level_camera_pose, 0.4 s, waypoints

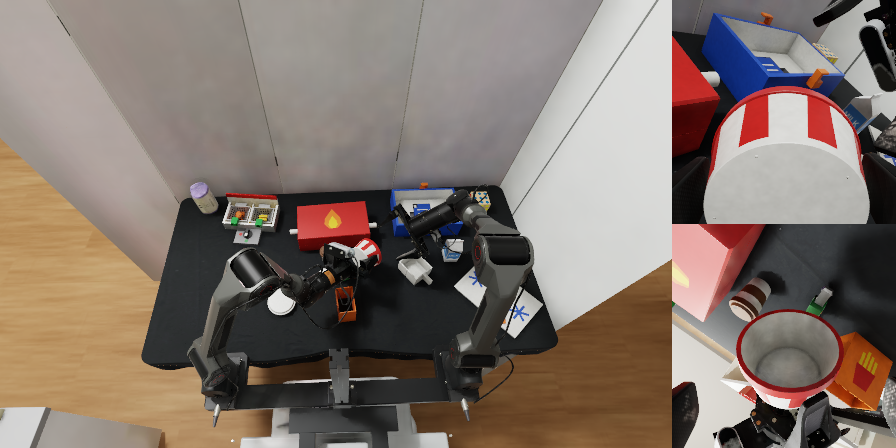R 136 889 529, -77 63 -9, 49 50 -72, 99. L 57 929 505, 73 26 63, 66 -48 -57, 81. Camera 1042, -2 83 55, 100 3 0
R534722382423563491549550428099 L514732376573526563566452443081

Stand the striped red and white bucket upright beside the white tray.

R534722382423563491549550429100 L516729377574521563564451441041
